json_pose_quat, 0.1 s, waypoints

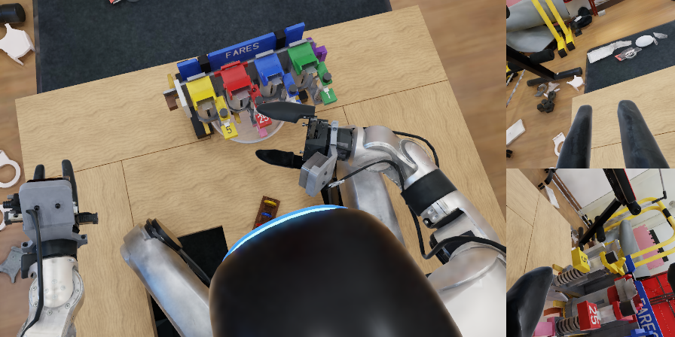R 285 -55 376, 54 83 -8, 46 -21 86, 85. L 329 243 425, 96 -10 -27, -20 -90 -39, 20. Camera 118 34 942, 21 -9 -97, -38 -92 0
{"right": {"position": [0.285, -0.055, 0.376], "rotation": [0.018, 0.386, 0.627, 0.677], "gripper": 0.085}, "left": {"position": [0.329, 0.243, 0.425], "rotation": [0.094, -0.768, 0.206, -0.599], "gripper": 0.020}}

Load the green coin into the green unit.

{"right": {"position": [0.279, -0.045, 0.370], "rotation": [0.019, 0.386, 0.623, 0.680], "gripper": 0.046}, "left": {"rotation": [0.094, -0.768, 0.210, -0.598], "gripper": 0.021}}
